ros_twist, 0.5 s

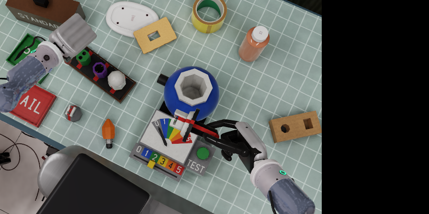R 392 -59 297, -4 100 0, 69 3 -72, 25, tips -13 73 144, -28 113 143, -27 76 81, -46 83 80, -63 89 75. L 464 333 132, -1 -1 -100, 97 -25 -1, 63, tips 14 52 146, 28 130 144, 26 80 79, 43 81 74, 61 89 69. Camera 230 -36 1109, 19 10 -98, 47 -88 0

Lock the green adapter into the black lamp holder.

right_twist: {linear: {x: 0.000, y: 0.000, z: 0.000}, angular: {x: 0.00, y: 0.00, z: 0.00}}
right_gripper: {position: 0.000}
right_thumb: {thumb_x: 0.000, thumb_y: 0.000, thumb_z: 0.000}
right_index: {index_x: 0.000, index_y: 0.000, index_z: 0.000}
right_middle: {middle_x: 0.000, middle_y: 0.000, middle_z: 0.000}
right_ring: {ring_x: 0.000, ring_y: 0.000, ring_z: 0.000}
right_little: {little_x: 0.000, little_y: 0.000, little_z: 0.000}
left_twist: {linear: {x: 0.001, y: 0.009, z: -0.057}, angular: {x: -0.01, y: -0.01, z: 0.04}}
left_gripper: {position: 0.062}
left_thumb: {thumb_x: 0.000, thumb_y: 0.000, thumb_z: 0.000}
left_index: {index_x: 0.000, index_y: 0.000, index_z: 0.000}
left_middle: {middle_x: 0.000, middle_y: 0.000, middle_z: 0.000}
left_ring: {ring_x: 0.000, ring_y: 0.000, ring_z: 0.000}
left_little: {little_x: 0.000, little_y: 0.000, little_z: 0.000}
